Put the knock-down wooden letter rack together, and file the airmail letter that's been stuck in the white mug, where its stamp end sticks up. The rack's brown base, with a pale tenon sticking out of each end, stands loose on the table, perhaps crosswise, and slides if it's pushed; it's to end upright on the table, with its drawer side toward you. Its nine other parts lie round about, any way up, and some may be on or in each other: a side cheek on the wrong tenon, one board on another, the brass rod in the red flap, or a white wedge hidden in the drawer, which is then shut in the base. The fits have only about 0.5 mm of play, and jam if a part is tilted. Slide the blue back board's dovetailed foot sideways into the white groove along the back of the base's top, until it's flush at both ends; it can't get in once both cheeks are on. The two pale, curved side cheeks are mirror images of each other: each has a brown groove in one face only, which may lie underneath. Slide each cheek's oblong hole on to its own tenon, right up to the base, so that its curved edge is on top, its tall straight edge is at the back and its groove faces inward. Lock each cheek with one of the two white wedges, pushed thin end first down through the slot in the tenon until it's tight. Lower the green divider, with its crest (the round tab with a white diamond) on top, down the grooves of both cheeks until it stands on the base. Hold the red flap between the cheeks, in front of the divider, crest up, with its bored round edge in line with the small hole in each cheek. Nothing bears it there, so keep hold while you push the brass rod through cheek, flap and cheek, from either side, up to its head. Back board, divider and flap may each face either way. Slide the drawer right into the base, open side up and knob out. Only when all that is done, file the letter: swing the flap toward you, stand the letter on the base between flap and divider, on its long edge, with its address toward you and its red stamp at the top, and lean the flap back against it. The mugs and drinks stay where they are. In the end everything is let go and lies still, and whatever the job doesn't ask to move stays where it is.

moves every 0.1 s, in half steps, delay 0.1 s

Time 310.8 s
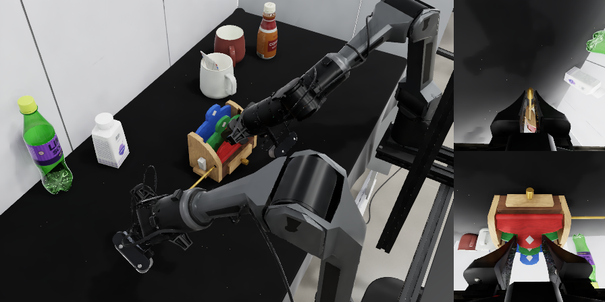C546 R508674436447575540439500420044 L474684385488579560431450553011

L508500509
L510500509
L510500511
L512500512
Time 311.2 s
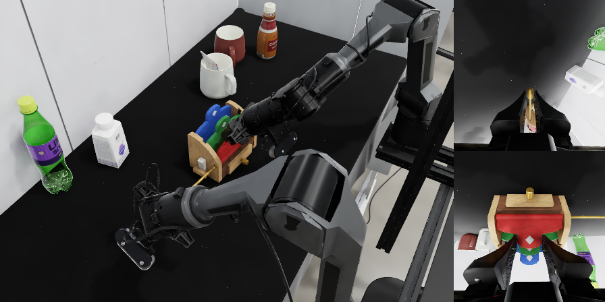C546 R508674436447575540439500420044 L475684386488579560431450553011

L512500512
L512500512
L510500511
L508498509
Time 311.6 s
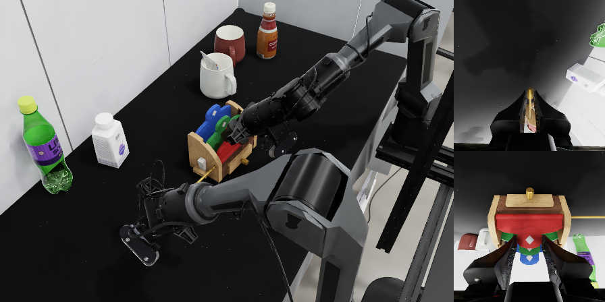C546 R508674436447575540439500420044 L476684388488579560431450553011

L507500505
L505500503
hold
hold
